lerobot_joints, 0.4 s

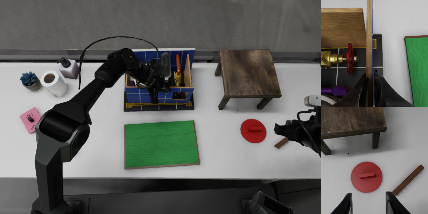R joints -32 46 -54 15 66 -23, 203 -359 283, 60 -10 -80, -17 -99 0, 29. L joints -28 125 -105 -39 62 80, 397 -27 148, 2 -60 -80, -100 0 -3, 6. Camera 3 5 849, 42 -1 -91, -2 -100 0
{"right_j1.pos": -31.8, "right_j2.pos": 46.4, "right_j3.pos": -53.8, "right_j4.pos": 14.9, "right_j5.pos": 66.1, "right_j6.pos": -22.8, "right_grip.pos": 30, "left_j1.pos": -27.9, "left_j2.pos": 124.7, "left_j3.pos": -104.9, "left_j4.pos": -39.2, "left_j5.pos": 61.8, "left_j6.pos": 79.6, "left_grip.pos": 6}

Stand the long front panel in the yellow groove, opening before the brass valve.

{"right_j1.pos": -31.8, "right_j2.pos": 46.4, "right_j3.pos": -53.8, "right_j4.pos": 14.9, "right_j5.pos": 66.1, "right_j6.pos": -22.8, "right_grip.pos": 31, "left_j1.pos": -27.4, "left_j2.pos": 125.4, "left_j3.pos": -103.1, "left_j4.pos": -40.9, "left_j5.pos": 60.5, "left_j6.pos": 81.9, "left_grip.pos": 0}
